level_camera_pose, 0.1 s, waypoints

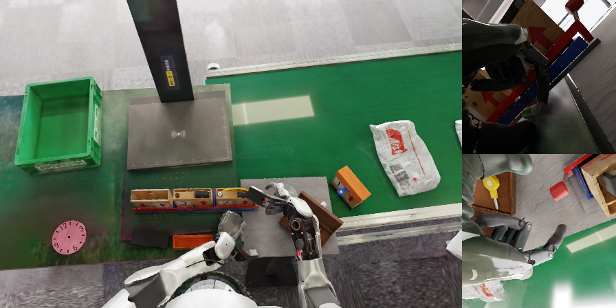R 128 1194 381, -41 90 -10, 0 11 99, 70, tips 23 101 125, 22 183 122, 2 108 56, -15 114 66, -36 110 60. L -8 1287 306, -29 89 35, -68 7 -73, 12, tips 21 -117 119, 23 -138 121, 2 -109 60, -15 -115 69, -37 -114 64. Camera 1300, -1 90 43, 100 1 0
R532798345459590490500511599070t500500500i500500500m500500500r500500500l500500500 L498822327471589535432507427012t500500500i500500500m500500500r500500500l500500500

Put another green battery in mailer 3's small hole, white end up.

R532798345458590490500511599073t500501499i500498500 L497815327475589538434513426000
